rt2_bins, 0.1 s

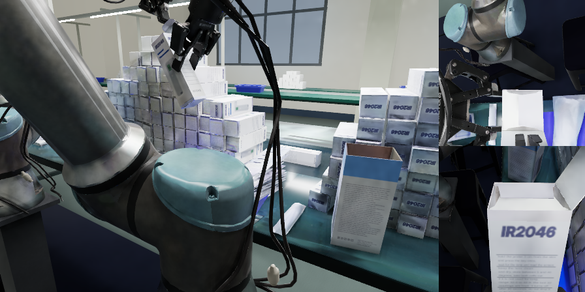R 280 -44 340, 0 50 -87, 100 -1 0, 48. L 316 48 454, -23 -48 -84, 0 87 -50, 5. Camera -245 -486 347, 80 53 -29, 55 -84 0

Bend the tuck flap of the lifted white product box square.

0 128 128 128 128 128 128 118 128 128 128 128 128 128 238
